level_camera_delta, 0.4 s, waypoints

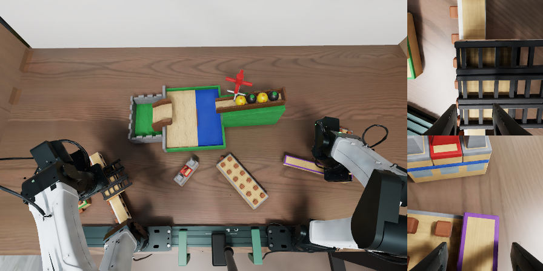R 445 743 139, 67 72 -19, -18 -9 -98, 48. L -325 674 97, -10 99 14, 85 1 52, 29. Camera 806, -2 94 34, 100 2 0

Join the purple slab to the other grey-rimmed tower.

R478474522487474508510 L500500500500500500499
